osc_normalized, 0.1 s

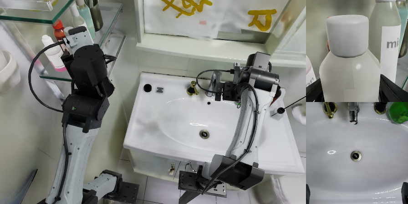R 256 -300 313, 46 -11 -88, -22 -98 1, 98. L 297 226 540, 87 48 -1, 48 -87 -2, 56. Camera -144 29 881, 57 -3 -82, -7 -100 -1

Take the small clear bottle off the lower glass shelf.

[0.000, 0.000, 0.000, 0.000, 0.000, 0.000, -1.00, 0.003, 0.002, -0.002, 0.000, 0.000, 0.000, 0.33]
